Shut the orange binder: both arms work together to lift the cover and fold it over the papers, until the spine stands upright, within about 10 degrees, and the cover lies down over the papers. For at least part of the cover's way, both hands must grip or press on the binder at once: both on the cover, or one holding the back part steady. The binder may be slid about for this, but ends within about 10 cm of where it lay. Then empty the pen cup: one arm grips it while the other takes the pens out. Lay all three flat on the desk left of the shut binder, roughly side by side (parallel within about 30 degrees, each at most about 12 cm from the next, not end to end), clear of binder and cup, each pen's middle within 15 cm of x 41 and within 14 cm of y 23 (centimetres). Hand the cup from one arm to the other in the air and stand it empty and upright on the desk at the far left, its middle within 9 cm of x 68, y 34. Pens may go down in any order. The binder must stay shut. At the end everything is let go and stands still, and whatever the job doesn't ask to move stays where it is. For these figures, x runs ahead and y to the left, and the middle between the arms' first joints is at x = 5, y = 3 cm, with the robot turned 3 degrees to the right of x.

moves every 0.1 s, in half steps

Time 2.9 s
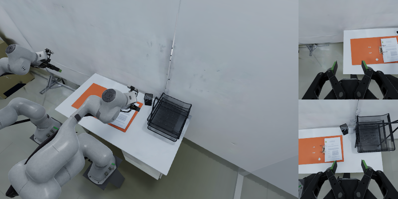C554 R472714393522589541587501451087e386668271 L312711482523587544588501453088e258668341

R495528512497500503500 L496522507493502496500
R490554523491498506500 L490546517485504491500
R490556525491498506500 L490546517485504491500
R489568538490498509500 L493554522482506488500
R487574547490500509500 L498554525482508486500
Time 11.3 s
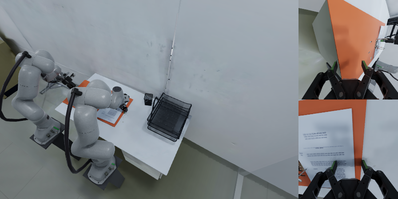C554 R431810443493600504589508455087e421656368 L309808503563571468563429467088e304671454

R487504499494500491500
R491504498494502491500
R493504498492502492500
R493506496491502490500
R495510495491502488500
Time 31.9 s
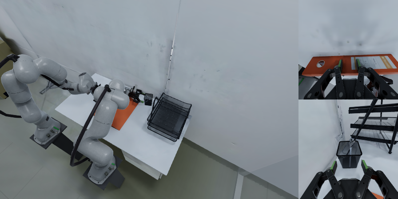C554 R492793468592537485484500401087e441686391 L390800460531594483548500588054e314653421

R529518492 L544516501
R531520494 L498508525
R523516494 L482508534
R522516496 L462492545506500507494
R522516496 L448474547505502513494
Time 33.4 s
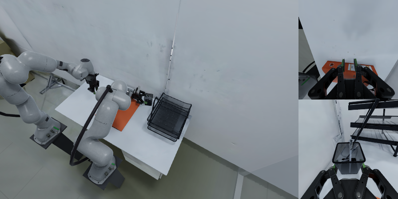C554 R499796466592537485484500401077e444688390 L371777476495599487541513590036e302647414

R502506501 L469436564510498539495
R501506502 L468434566512498540500
R501506502 L469438564512498538500
R499506502 L472436567512498540495
R499506502 L472438569512498540500
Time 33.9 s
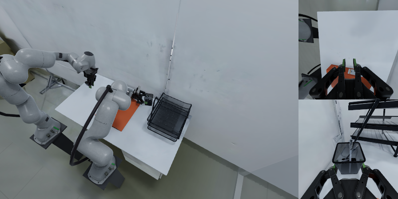C554 R499796466592537485484500401077e444688390 L363763483475596489535520591029e302647414

R499506502 L475442571512498540500
R499506502 L489466561512498530500
R494486502 L489468563512498532500
R490466501 L484466566513500536500
R490460501 L491476560512500530500
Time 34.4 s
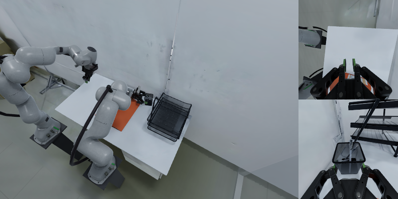C554 R500796466592537485484500401077e444688390 L356753489459591490530524592026e304648416

R487454499 L505488552512502522500
R487448497 L515502542510502514500
R486442495 L515508535509502512500
R488438493 L515510533509502510500
R487438491 L513508534511502510500
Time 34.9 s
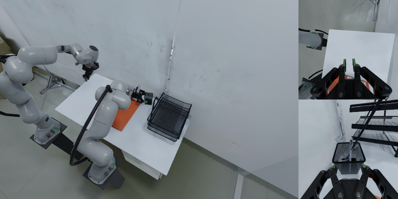C554 R499794468592537486485501401077e444687390 L355751492455589492529523593026e306649418

R486444487 L513508528508502508500
R488452485 L511508518506502507500
R487458481 L507506511
R487460481 L501502504
R487460481
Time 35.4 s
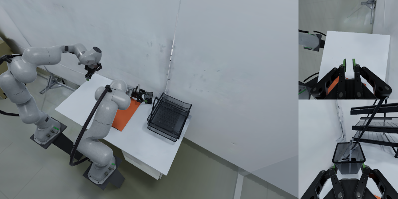C554 R499793469592537487485502401077e443686390 L358753495452587495529521593026e310651420

R487460481 L495496497
R489460482 L495496497
R492464486 L497496495
R497474490 L497496495
R500488494 L497496495
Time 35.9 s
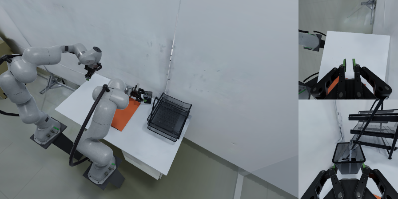C554 R497787466592537485484500401077e442681388 L357752495452587495528521593026e310651420

L497496495
R502508501 L497498495
R503508503 L497500495
R503508505 L497502495
R503508505 L497504495
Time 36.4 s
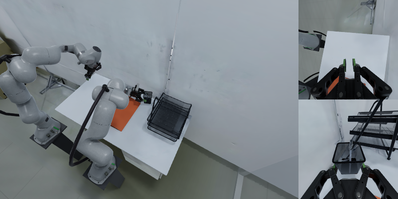C554 R497787465592537485484499401077e442681387 L357752495452587495528521594026e309651419

R503508505 L497504495
R503508505 L499504496
R503508505
R503508505
R503506505
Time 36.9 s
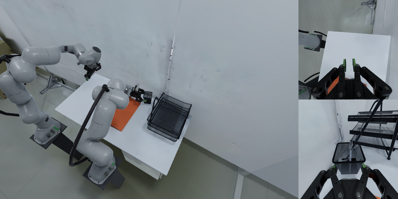C554 R497787465592537485484499401077e442681387 L357752494452587495528522593026e309650419

R503504505 L503500503
R502502506 L503500503
R501500504 L501502504
L501502504
L501502504
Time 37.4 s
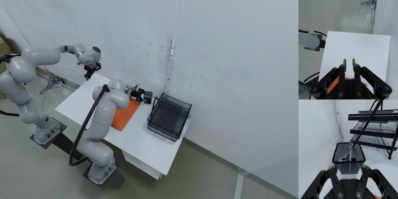C554 R498788466591537485484499401077e442682388 L357752494452587495529521593026e309650419

hold
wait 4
R482474501492488500490
R467450498482476501490
R450426499473464501490
R442404492467456500490
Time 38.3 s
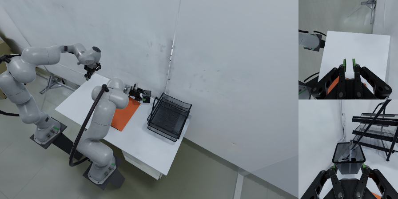C554 R493785468592538489491492401077e441679386 L357752494452588495529521593026e309650419

R455414487475462498490
R454412481473460499490
R449416480471458499490
R460436481475464500490
R450436482475464498490
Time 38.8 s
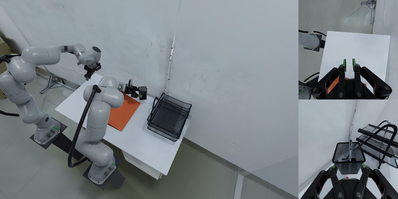C554 R484772468593537501511476403077e435667378 L357752494452588495529521593026e309650419

R444438484473460499490
R441444488469454500490
R441448488467452498490
R447454487465450499490
R448460484463450499490
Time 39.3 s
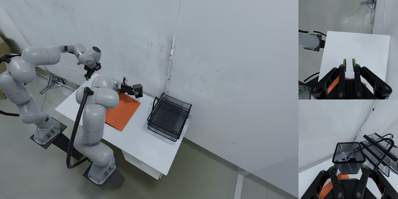C554 R475767469591540515531461413077e431660371 L357752494452588495529521593026e309650419

R449464486463450499490
R447466487463450499490
R445470487465450499490
R445472485465450499490
R443474486464450497490
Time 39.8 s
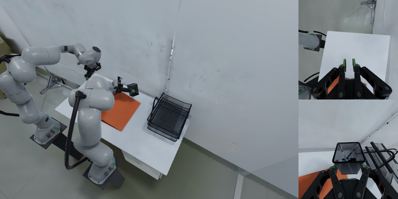C554 R462764471583547531555443439077e426654363 L357752494452588495529521593026e309650419

R443476486464450497490
R441476488464450497490
R441476488465450499490
R443476486465452499490
R442476484465452499490
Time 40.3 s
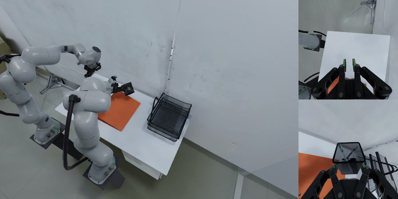C554 R451763473571555543569433472077e423650357 L357752494452588495529521593026e309650419

R442478482465454499490
R439478481465456499490
R439478481465456501490
R439478481465456501490
R440478483465456501490
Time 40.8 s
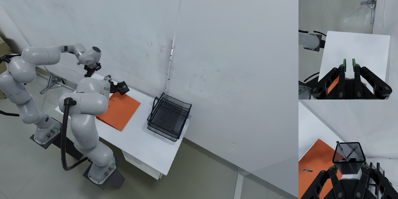C554 R439762474558566547572431508077e421648353 L357752494452588495529521593026e309650419

R442478482467456500490
R440478485467456500490
R440478485467456500490
R441476486467456500490
R440474491469456500490
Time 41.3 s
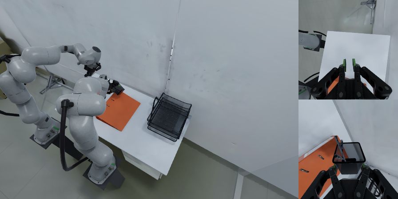C554 R427762473545578544566438543077e419647351 L357752494452588495529521593026e309650419

R441474495469456500490
R440472499469456502490
R444476498480462501490
R450480499488468501490
R459488494512486499490
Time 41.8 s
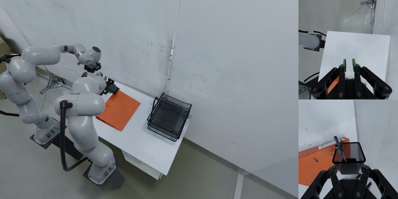C554 R416761473535585540553447566077e418647350 L357752494452588495529521593026e309650419

R467492492529500501490
R471498485543512499490 L527498493
R475504475550516501490 L552498486
R476502473548518502490 L579498477
R481500474544516503490 L601496474
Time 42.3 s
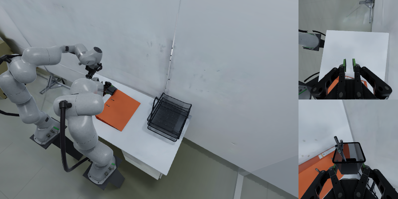C554 R411764472539572557557433547077e417647350 L362752493453588497532520593026e311651419

R486494477537514501490 L602498471498494501500
R488494478539516498490 L603500467497492503500
R486496477541516500490 L599502468497492503500
R486496479535512499490 L580502473497490503500
R484502479533512500490 L572504473497490503500
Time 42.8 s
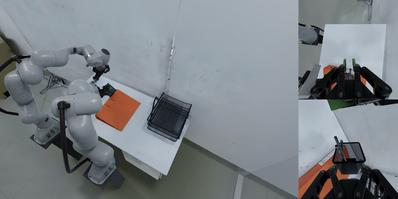C554 R408765470546557568561424523077e414647350 L378753489453588498533520592026e318655421

R487504483531510500490 L563506473497490503500
R486506485529510501490 L557504473497492503500
R486510487523508500490 L551504474497492503500
R489510490515504500490 L545502476497492503500
R492508494508500500490 L540500477497490503500
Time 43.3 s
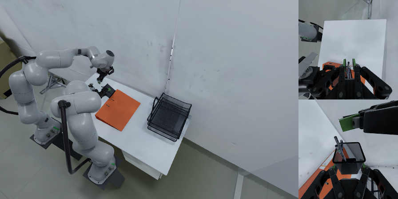C554 R407765468551547572561421508077e413648352 L386754487453588498533520592026e324659423

R497506495 L534500479497490503500
R498502494 L531500477497490503500
R498502494 L531500477497492503500
R498502494 L531500477497492503500
R498502494 L527500478497492503500
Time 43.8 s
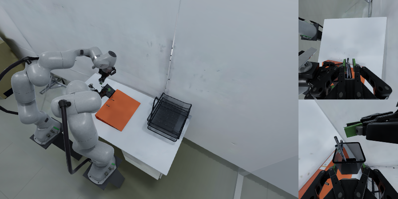C554 R406766468550546573561421507077e413648353 L390755486453588497532520592026e326661423

R500500494 L522498480497492503500
R499498496 L516496481497492503500
L512496482497492503500
R499496498 L512494482499490502500
R502496499 L512494482499490502500
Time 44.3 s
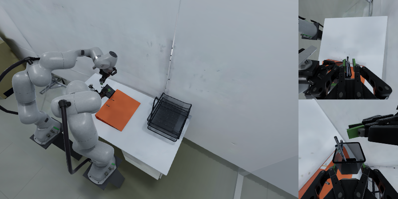C554 R406766468550546573561421507077e413648353 L391755484453588496531521593026e327662424

R502496499 L511496487499494502500
R502496499 L508498492
R502496499 L503500497
R502496499
R502496499 L497500503
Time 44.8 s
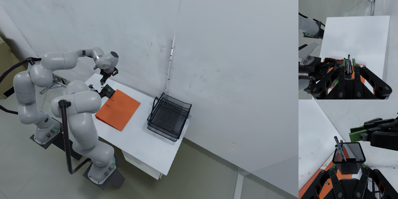C554 R406766468550546573561421507077e413648353 L393755483452588495529522593026e329663424

R502496499 L497500503
R502496499
R502496499
R499496498
R499496498
R499496498
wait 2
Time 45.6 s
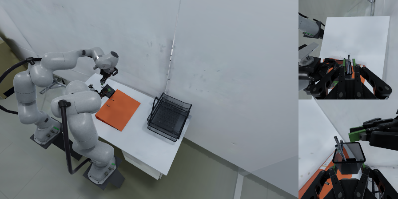C554 R406766468550545574561421507077e413648352 L392755483452588495529521593026e329663424

hold
hold
hold
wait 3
L491510498494500491500
L485520498489502482500
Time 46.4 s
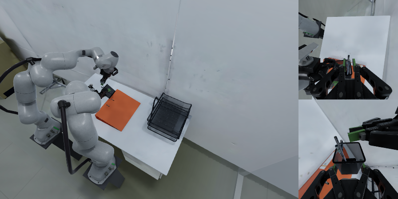C554 R406766468550545574561421507077e413648352 L393756483453588494529522593026e328663424

L479530497485504475500
L470536495484504471500
L465534493484504471495
L464530489484504471495
L469526485491504480495
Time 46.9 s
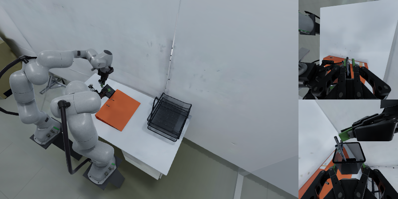C554 R406766468550545574561421507077e413648352 L390762484467593485534526590022e323659424

L475522484495502487500
L483522484498502492500
L490522484
L493516487
L495510489
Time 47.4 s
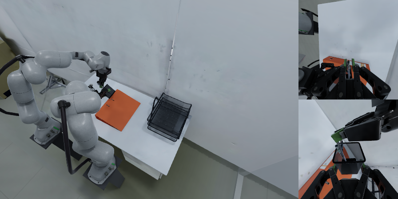C554 R406766468550545574561421507077e413648352 L387766483470594484534527590021e320657424

L497504490
L498500492
L498500492501504496478
L498500492499502498478
L497500495499502498479
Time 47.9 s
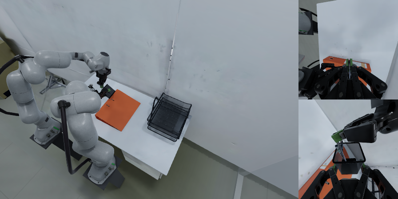C554 R406766468550545574561421507077e413648352 L387766481471594484536526590006e319657423

L496500499500500500493
L497500503500500500495
L499500502500500500495
L501502502500500500495
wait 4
L502488499
L505476497
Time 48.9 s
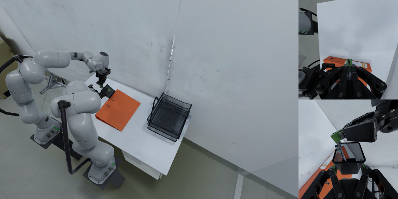C554 R406766468550546574561421507077e413648352 L387766481471594484536526590005e318656423

L489462505
L472450511
L457446517
L445448520
L454462514
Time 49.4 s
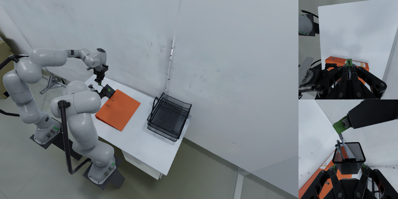C554 R406766468550546574561421507077e413648352 L383759484473595484536525590005e315654422

L466478505
L481488497500502506495
L486494493500502506495
L488494495500502506495
L490494494500502506495
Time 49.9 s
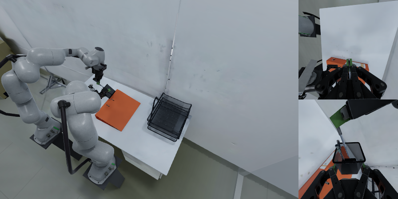C554 R406766468550546574561421507077e413648352 L381758485473595483536526590005e313653422

L493492496
L494492500
L497494503
L496494507
L498496509
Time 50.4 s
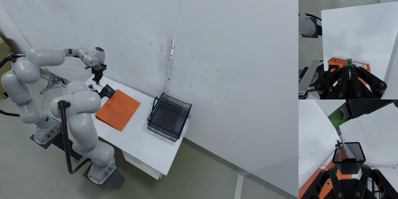C554 R406766468550546574561421507077e413648352 L380757484471594483536527589005e313653421

L500498506
L501500504
L503500503
hold
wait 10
L478484512
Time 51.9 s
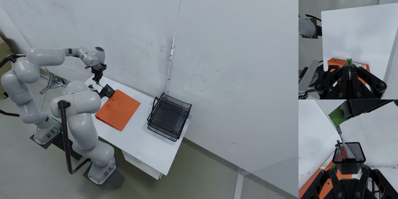C554 R406766468550546574561421507077e413648352 L380757484471594484536526589005e313653421

L454466522
L429458529501500496495
L412456527502502491495
L409460517501502489495
L409496493501502481495
